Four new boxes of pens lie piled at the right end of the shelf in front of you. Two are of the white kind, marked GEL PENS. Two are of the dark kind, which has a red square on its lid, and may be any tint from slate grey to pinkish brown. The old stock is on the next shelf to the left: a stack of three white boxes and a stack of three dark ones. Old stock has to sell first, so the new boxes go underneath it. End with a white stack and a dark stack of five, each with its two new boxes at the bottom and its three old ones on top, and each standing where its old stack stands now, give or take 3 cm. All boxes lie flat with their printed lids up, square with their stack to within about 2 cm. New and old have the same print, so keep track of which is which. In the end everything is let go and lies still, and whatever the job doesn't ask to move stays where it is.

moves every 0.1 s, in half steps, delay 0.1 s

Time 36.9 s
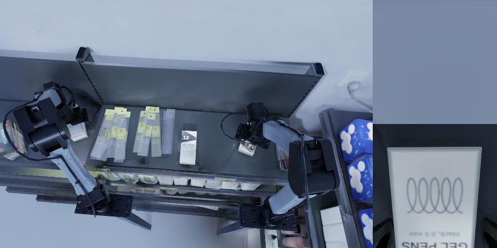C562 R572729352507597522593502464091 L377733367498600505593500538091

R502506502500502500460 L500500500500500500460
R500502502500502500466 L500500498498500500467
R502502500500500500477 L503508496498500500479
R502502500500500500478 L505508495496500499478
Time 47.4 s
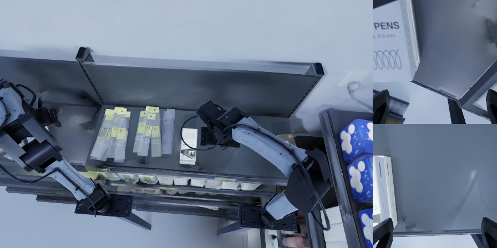C562 R534702338504597522600497494092 L365705347502600501590498544097

R577502495503486508500 L578478509509508509500
R577504495501484506500 L576480507509508509500
R576504494503484506500 L576480507509508509500
R576506494503482506500 L576484505507508507500
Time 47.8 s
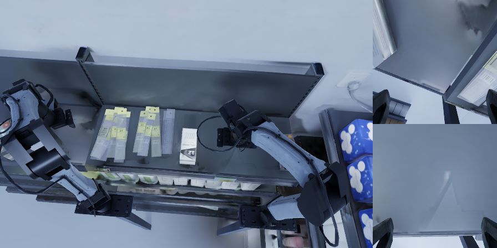C562 R548703338503598522600498496092 L378704347501600502592498539097

R574506492503482506500 L576484505507508507500
R574506492503482506500 L576486503507506507500
R572506494503480506500 L578486503507506507500
R572508492503480506500 L579486501507506507500
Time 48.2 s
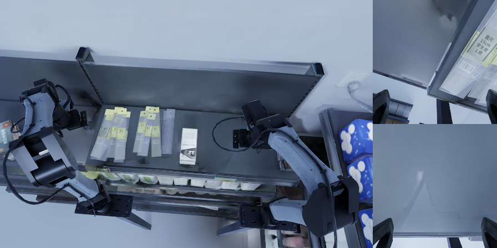C562 R563704337502598521600499498092 L392705346501600502594498534097

R572508494505480507500 L578486503507506507500
R572508494505478507500 L577488501507506507500
R570508494505478507500 L577488501507506507500
R567506495507478507500 L577488501507506507500
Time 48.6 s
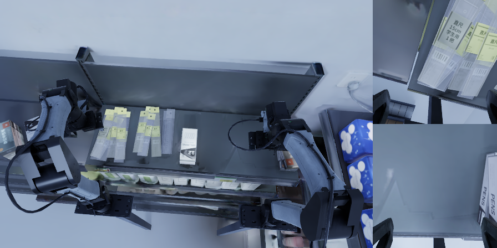C562 R577705336501598520600499500092 L407705346501600503596498527097

R567508495507478507500 L577488501507506505500
R567508495507478505500 L577490499507506505500
R567508495507478505500 L577490499507506505500
R567512497507478505500 L577490499507506505500
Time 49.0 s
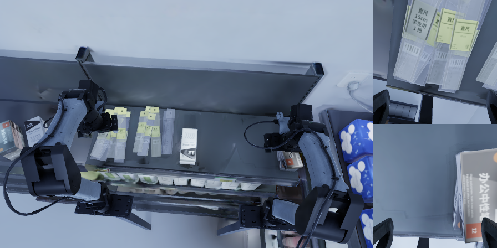C562 R591705334500598520600500502092 L420705345501600502598499521097

R569514499507480507500 L577490501509504505500
R568510503507480505500 L577490501510504503500
R557502508509480505500 L577492501510504503500
R548494515514480504500 L579490501510504503500
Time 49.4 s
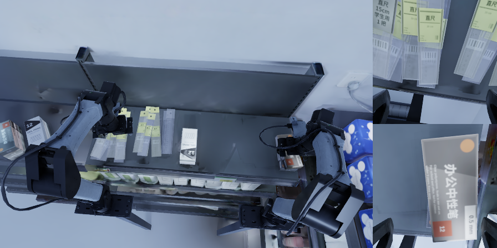C562 R604709331497598517600502505092 L434705344501600502599499514097

R526492518514484502500 L578492503508504503500
R508492515512486502500 L580492505508504503500
R496492514512490504500 L581492509508504503500
R496492514512492504500 L585490514510504501500
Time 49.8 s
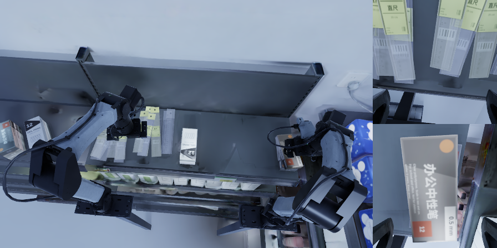C562 R609709332497598518600501509092 L448706341500600502600499508097

R494492513512494504500 L585488514510504501500
R494492513512494504500 L585488514510502501500
R494494511510496503500 L587488512510504501500
R497494508506498503500 L587490510510504501500
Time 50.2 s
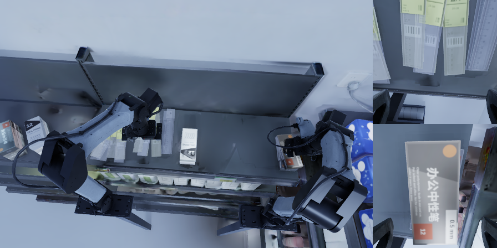C562 R609709333495598520599502512092 L461707341500600502600500503097

R500496502 L587490510510504501500
L587490510510504499500
L587490510508504499500
L588490508508504499500
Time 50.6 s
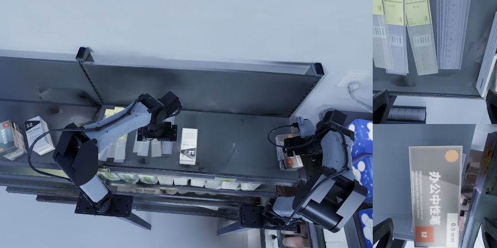C562 R608708334494597522599503512092 L477707340500600503600500498098

L588490506508504501500
L582492503508502501500
L556490502506500503500
L544490502506500503500
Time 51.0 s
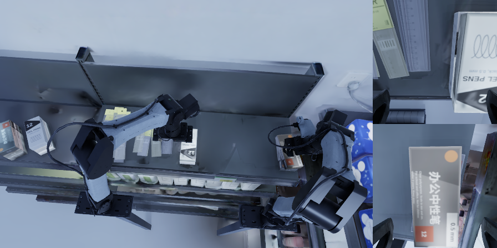C562 R608708334494597523599503512092 L489707341502600504600498495098

L538490501505500505500
L540490502506502503500
L538492499506504503500
L526492502506502503500
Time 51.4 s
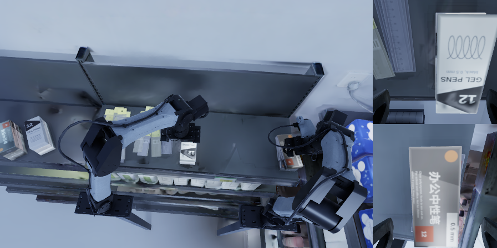C562 R608708334494597523599503512092 L496707340502600504600499495098

L522492503506502503500
L520492503506502503500
L522492503506502503500
L522492501506502503500
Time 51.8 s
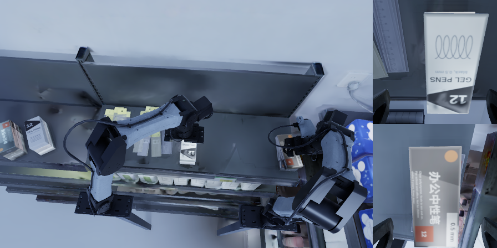C562 R608708334494597523599503512092 L499708340502600504600499494098

L522490501506502503500
L518490502506502503500
L512492504506502503500
L506492503506502503500
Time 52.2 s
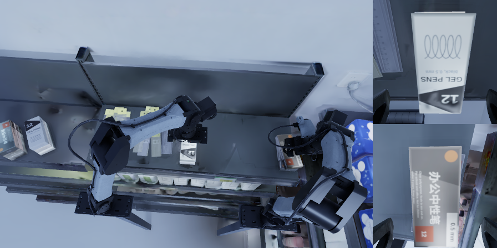C562 R608708334494597523599503512092 L502708340502600504600498494098

L504492503505502505500
L503492505505502505500
L503492505506502503500
L504494503
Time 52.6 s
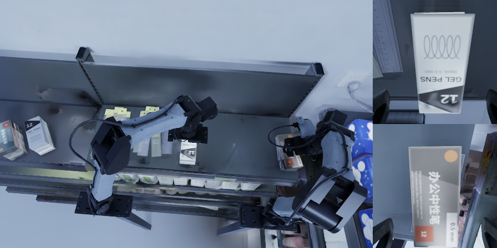C562 R608708334494597522599503512092 L502707340501600505600499493098

L502496502
hold
hold
hold
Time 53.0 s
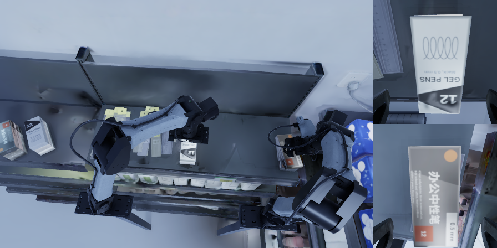C562 R609708333494597522599503512092 L502707340500600506600500493098

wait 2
R498500500 L504516501
R498498502 L510532503
L512554504
L510574501
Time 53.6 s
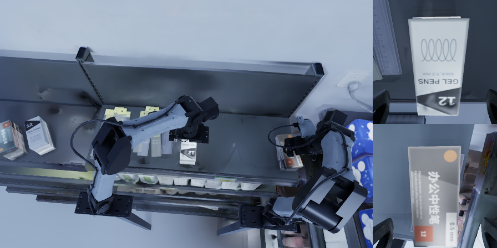C562 R609708334495597523599503512092 L503709341501600507600500493098

R497520506 L504584499
R497540510 L506584501
R495566509 L510578503
R491592509 L511576506
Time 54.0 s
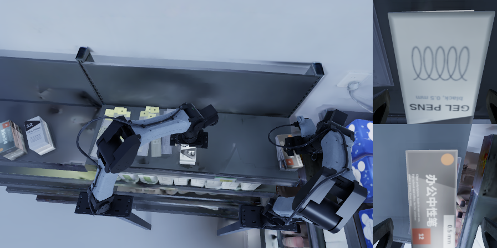C562 R609709335496597524599501512092 L503719340498600505600502493098

R491592507 L506564503
R493578509 L500554498
R497548510 L500534498
R495532507 L502520500
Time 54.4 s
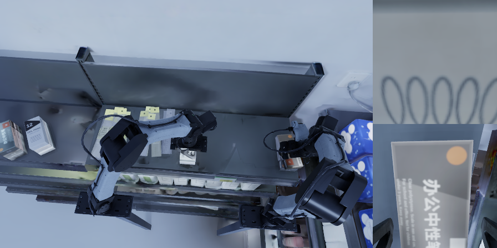C562 R609720335495597523599502511092 L502729340499600506600501493098

R494524503 L504512501
R490524497 L500510498
R489526492 L497510495
R487526490495498503500 L497510495
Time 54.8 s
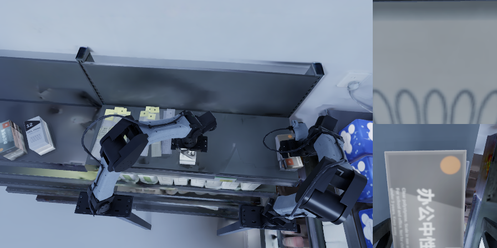C562 R610720337496597525599501511092 L503729341501600507600500493098

R487522490495498503460 L497510495498498502460
R493512495498500502460 L498506498498498500460
R498504500500500502466 L498504498498498500461
R498502500500500502478 L500504498498500500478
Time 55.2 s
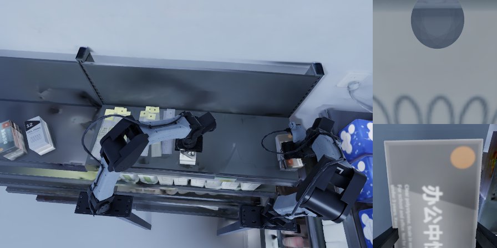C562 R608723335495597523599502512063 L503730340500600507600500493062

R498502500500500500478 L500504498498500500479
R498502500500500500478 L500504498498500500479
R498486500 L500488498
R498470500 L498472498
R498448500 L500450498
R500424502 L500428498
R503418505 L502418502
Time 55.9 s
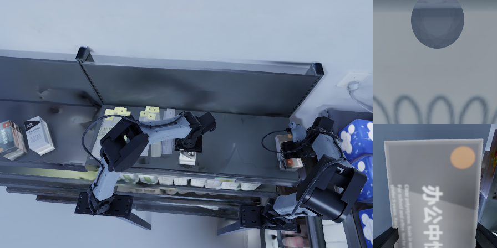C562 R608721335494598521599504512063 L502729340499600505600502493062

R503422505 L507414507
R502444500 L505428505505500495490
R499462496 L503440505505500495490
R500470498 L503446505505500493490
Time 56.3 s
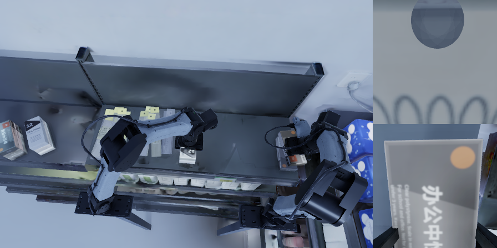C562 R608714336494597522599503512063 L502725339497600503600503493062

R504470503 L507446507507500493490
R505468507506500497490 L511446510507500491490
R505468509506500497490 L511446510507500491490
R505472509506500497490 L511450510507500491490
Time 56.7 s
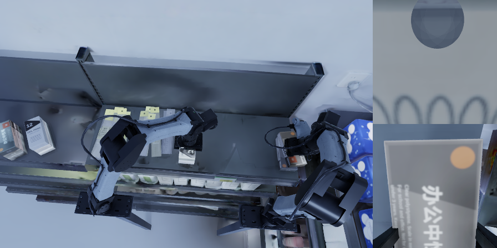C562 R608714335494598521599504512062 L502723339496600503600504493062

R503482505 L507462507507500493490
R502494500 L503482505
hold
L498510502
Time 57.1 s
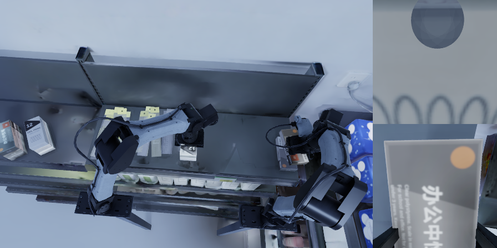C562 R608711336495597523599503512062 L503717340501600506600500493062

L500508502
L500508502
L500508502
L502508502
L502508500
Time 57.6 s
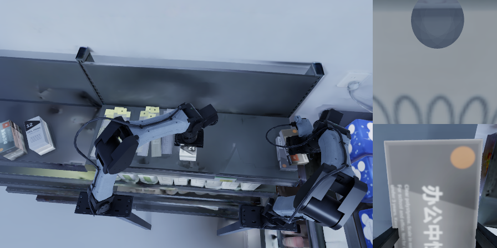C562 R608710336495597523599503512062 L503717340500600506600500494062

L502508500
L502508500
L502508500
L500508500
L500506500
hold
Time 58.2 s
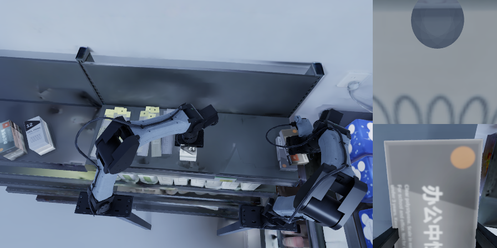C562 R608710336495597523599503512062 L503718340500600506600501493062

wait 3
R480502501 L479502503
R461502503 L460502509498498500490
R439506502500504500490 L434502513498496500490
R426508498500506498490 L417492519
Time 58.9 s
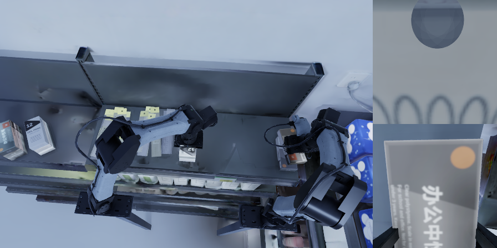C562 R605711337493597522599503514062 L501720340498600505600502494062

R420512491500512498490 L414474524503494494490
R425512490501516496490 L420468525505496491490
R428512492501518496490 L424472524505496491490
R432512493501520496490 L420480521505498493490
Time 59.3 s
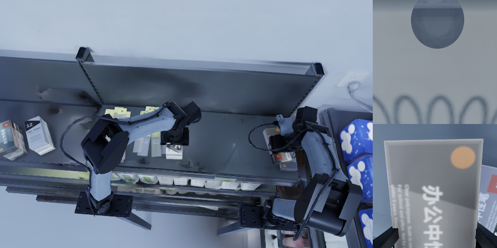C562 R590711337492597522599504515062 L487720343497600504600503499062

R434512495501522496490 L418484521503498494490
R436514495501522494490 L418482521503498494490
R436512497501524494490 L420482521503496494490
R436512497503524494490 L419482519503496492490
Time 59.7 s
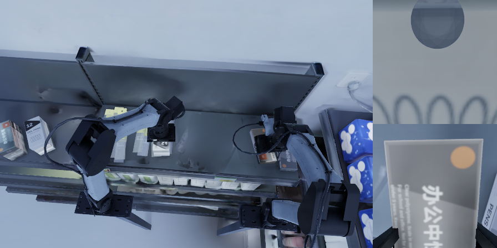C562 R576713337492597521599505513062 L473720346497600504600503504062

R438514497503524494490 L419484517503496492490
R439516500503524494490 L419486515503496494490
R439520500501524494490 L421486515503498494490
R441518504501524492490 L423488516503498494490
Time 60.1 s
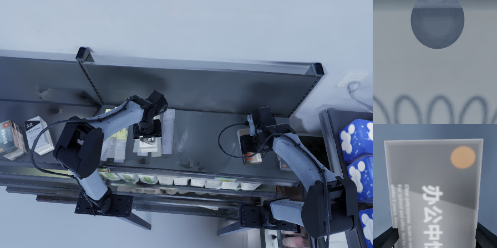C562 R563714337493597521599505509062 L460720350497600504599503511062

R438512508505524493490 L421488515503496494490
R437504515509524493490 L421488515505496495490
R435502519511524495490 L421488513505496493490
R434504521511522495490 L421488513505498493490
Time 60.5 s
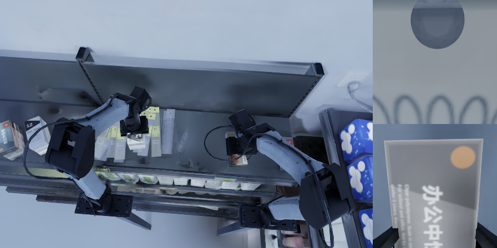C562 R549717335496598519600504504062 L444720353496600504598503518062

R435510519509522495490 L423488514503498494490
R437514517509520495490 L425488516505498495490
R445526517511518495490 L425490514503498494490
R453538518511516495490 L423490516505498495490
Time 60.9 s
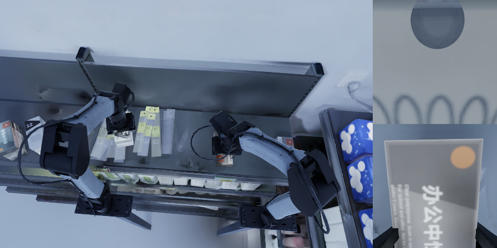C562 R536720336497598519600503500062 L431720355496600503597503523062

R473546516511514493490 L423490518505498495490
R487550518511512495490 L424490522505498495490
R499542520513510496490 L426492526505498495490
R508538515513508496490 L425492528505498495490
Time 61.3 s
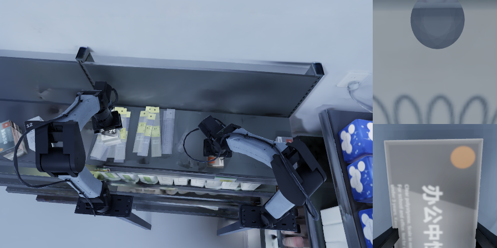C562 R531726337497598519600503497062 L419720356496600503596503528062

R515530506509506493490 L426494526503498494490
R518520502507506491490 L424494524503498494490
R518514502507506491490 L424494526505498495490
R520514501505506491490 L424494524505498497490
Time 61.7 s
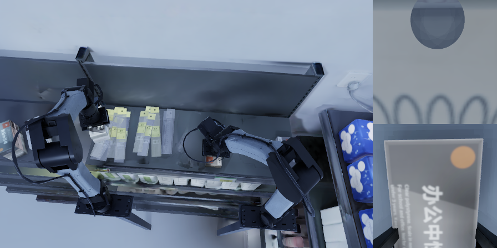C562 R530729338496598521600505496062 L406720360496600504594503533062

R520512499505504491490 L424494524
R521512497503504490490 L424494526505500497490
R519506497503504490530 L422494523503500494490
R517500494501504492530 L421496519503498494490
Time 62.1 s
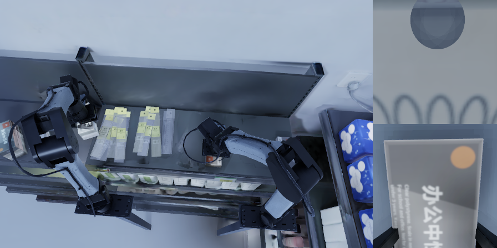C562 R531729339497597523600504495065 L393720364495600504593503537062

R515498494499502494524 L425506518
R509498493 L429516516503500494490
R507498493 L448536513503502494490
R507498493 L464544511503504494490
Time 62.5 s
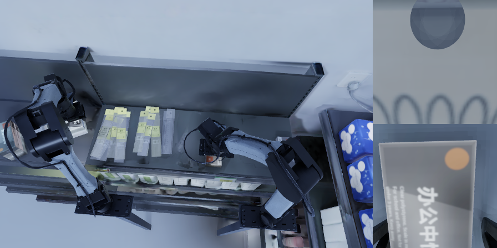C562 R532729339499597525600503494092 L380723366496600503591503541062

R507498493 L480538511505504495490
R507498493 L490534511506504497490
R505498495 L495530509508504497490
R505498497 L497530506506502497490
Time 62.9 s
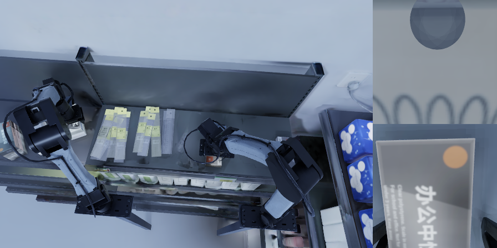C562 R532729339500597524600502494092 L377729367496600502592503540062

R502496498 L500530502505502495490
L500528500505502495490
R500496502 L500524500505502495490
R498496502 L500522498505502495490
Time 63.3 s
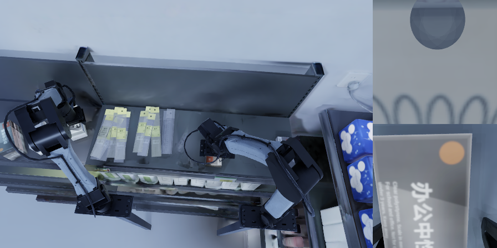C562 R533730338501597523600501494092 L377733367496600503592503539062

R498496502 L500520500503502494490
R498496502 L500514498503500494490
R498496502 L501512496
L501510496
